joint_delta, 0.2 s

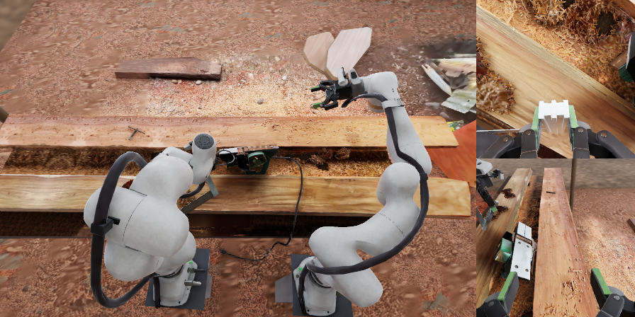R joints -52 77 79 -62 -4 96 -90, 725 -266 305, -4 93 -36, 100 5 1, 85. L joints 17 -11 -34 -159 3 153 -56, 395 209 127, 10 10 -99, 63 -78 -2, 29. Camera -125 41 1246, 48 1 -88, 6 -100 1

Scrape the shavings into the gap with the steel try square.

R500500500500500500500499 L560573500545583527484471
